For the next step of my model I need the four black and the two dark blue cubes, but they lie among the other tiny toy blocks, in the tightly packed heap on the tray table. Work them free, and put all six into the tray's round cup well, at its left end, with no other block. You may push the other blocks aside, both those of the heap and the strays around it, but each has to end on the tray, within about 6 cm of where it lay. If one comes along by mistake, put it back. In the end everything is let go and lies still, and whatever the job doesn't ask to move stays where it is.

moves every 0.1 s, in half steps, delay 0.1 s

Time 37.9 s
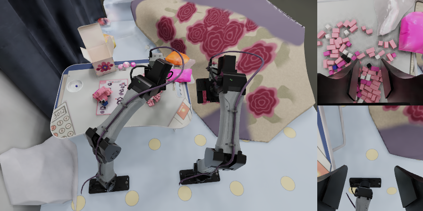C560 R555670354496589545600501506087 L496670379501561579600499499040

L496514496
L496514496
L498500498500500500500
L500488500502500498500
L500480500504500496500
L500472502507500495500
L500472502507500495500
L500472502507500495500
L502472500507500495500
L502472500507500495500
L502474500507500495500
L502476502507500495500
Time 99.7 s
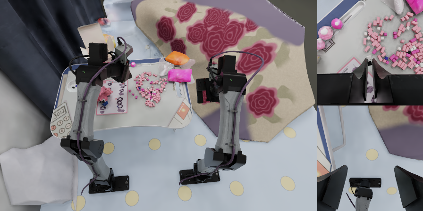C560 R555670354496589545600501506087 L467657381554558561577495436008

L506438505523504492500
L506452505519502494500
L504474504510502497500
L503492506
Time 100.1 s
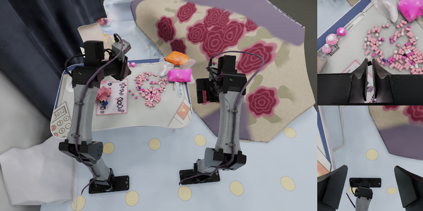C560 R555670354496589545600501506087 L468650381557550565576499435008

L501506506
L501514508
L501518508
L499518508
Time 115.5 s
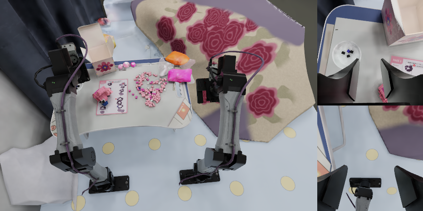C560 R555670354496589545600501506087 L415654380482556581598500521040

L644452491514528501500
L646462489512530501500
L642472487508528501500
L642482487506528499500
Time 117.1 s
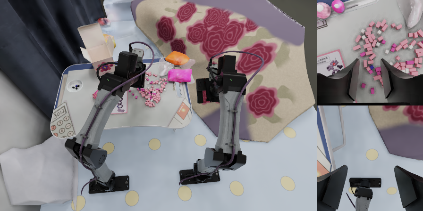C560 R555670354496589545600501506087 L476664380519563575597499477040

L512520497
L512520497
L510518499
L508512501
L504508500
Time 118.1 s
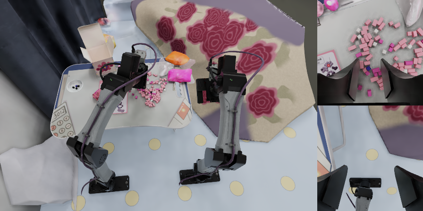C560 R555670354496589545600501506087 L478666379519565574597499476040

L494502495498500502469
L492506495498500502482
L492510495
L495516493496500504500
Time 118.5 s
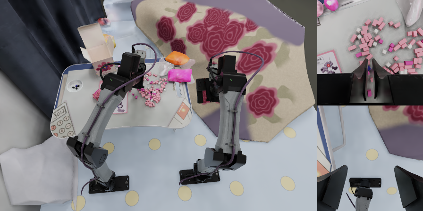C560 R555670354496589545600501506087 L478667379519565573597499476008

L494514495496500504500
L494512495496500504500
L495518493494500503500
L493522493494500503500
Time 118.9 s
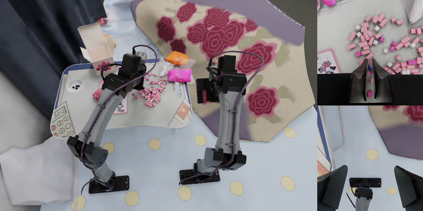C560 R555670354496589545600501506087 L478669379518567572597500476008

L493524493494500503500
L493522491494500503500
L493522491491500505500
L493518491491500505500
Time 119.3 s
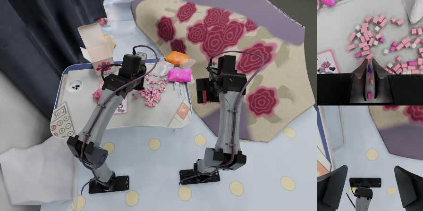C560 R555670354496589545600501506087 L478670379518567572597499476008

L493514491494500503500
L493514491494500503500
L493514491494500503500
L493514491494500503500
L493514491494500503500
L493514491494500503533
L493514491494500503533
L493514491494500503520
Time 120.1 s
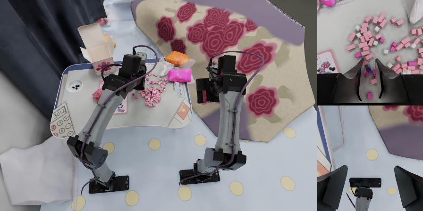C560 R555670354496589545600501506087 L478670379518567572597499476030

L493514491494500503500
L495514491494500503500
L497512492494500503500
L499498494498500502500
L498484498502500500500
L498476500504500498500
L498468500506500499500
L500470500506500499500
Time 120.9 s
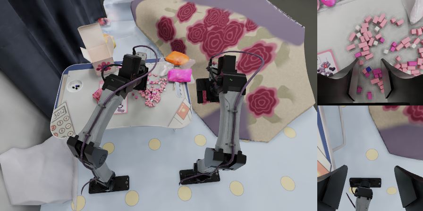C560 R555670354496589545600501506087 L478670379518567572597500476040

L500470500506500497500
L500470504506500497500
L500470504508500497500
L502470504508500497500
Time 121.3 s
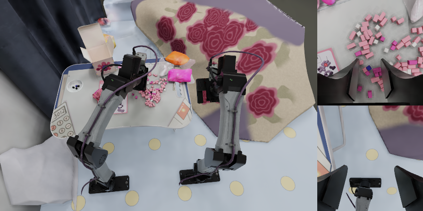C560 R555670354496589545600501506087 L478670379518567572597500476040

L504470504508500497500
L502470504508500497500
L503472506508500497500
L505474513511500495500
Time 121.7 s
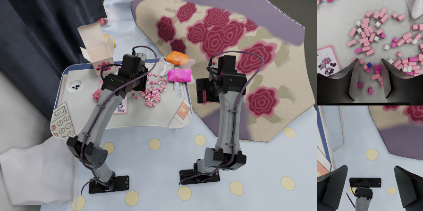C560 R555670354496589545600501506087 L477670377518569570597500476040

L506474515511500495500
L506478515511500495500
L506480515508500497500
L505486513506500497500
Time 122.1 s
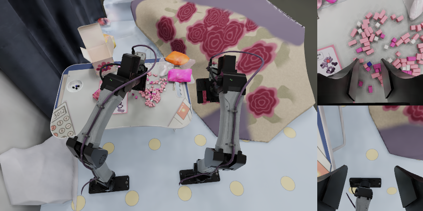C560 R555670354496589545600501506087 L477668377518568571597500476040

L505490513506500497500
L505498511
L505504507
L502506502
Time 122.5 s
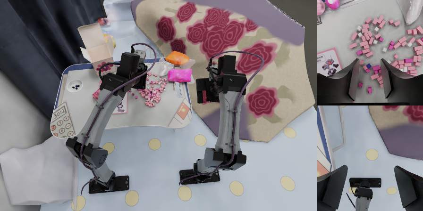C560 R555670354496589545600501506087 L478665379519565574597499476040

L500508502
L500510500
L500510498
L500510498
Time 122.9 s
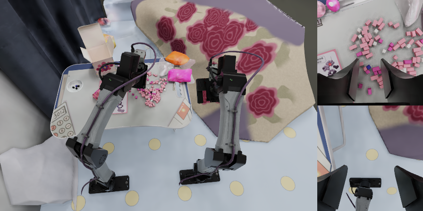C560 R555670354496589545600501506087 L478665379519564574597499476040

L500510498
L500510498
L500506498
hold
hold
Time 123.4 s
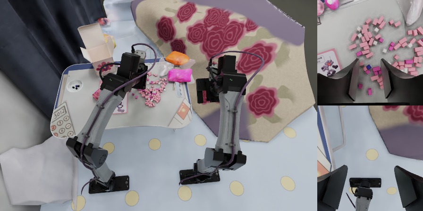C560 R555670354496589545600501506087 L478666379519565574597499476040

hold
L496502498498500502476
L493502493496500502476
L493506493496500502485
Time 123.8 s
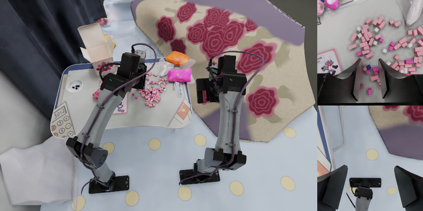C560 R555670354496589545600501506087 L478666379519565573597499476024

L495508491
L495516491494500503500
L495522489492500503500
L495524489492500503500
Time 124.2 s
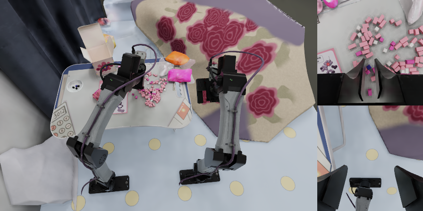C560 R555670354496589545600501506087 L478668379519566573597499476017

L495528489489500505500
L495526489491500505500
L495522489492500503500
L495518489492500503500
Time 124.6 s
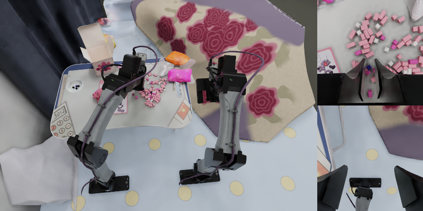C560 R555670354496589545600501506087 L478671378517569570597500476017

L495510491
L497504492496500502500
L497500494498500502500
L497500494
L497500494
L497500494
L497500494
L497500494498500502524
L497500494498500502524
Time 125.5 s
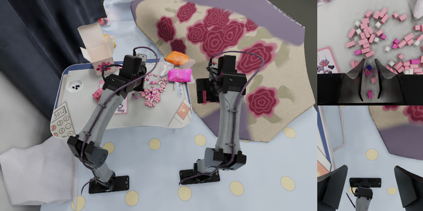C560 R555670354496589545600501506087 L478672378517569570597500476021

L497500494498500502515
L497500494
L497500494
L499500494
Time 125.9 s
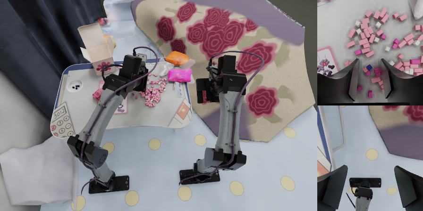C560 R555670354496589545600501506087 L478672378517569570597500476040

L498486496502500498500
L500474500506500497500
L502466504509500495500
L503458506511500495500
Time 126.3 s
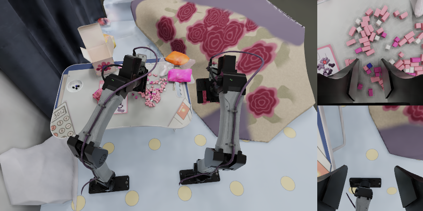C560 R555670354496589545600501506087 L477671377517570570597500476040

L505464509511500495500
L505476509508500497500
L503488506506500497500
L503490508506500497500
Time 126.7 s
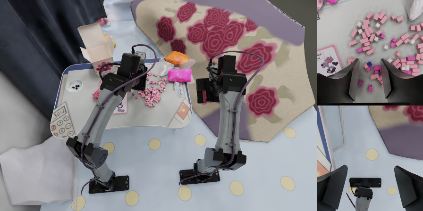C560 R555670354496589545600501506087 L477667377518568571597500476040

L503490508506500497500
L503490508506500497500
L503490508506500497500
L503490506506500497500
L503490506
L503492506
L502494504
L500496500
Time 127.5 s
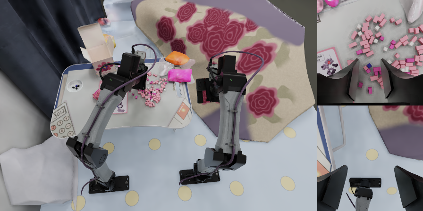C560 R555670354496589545600501506087 L478667378518566573597500476040

hold
L498496498
L498494496
L498492496
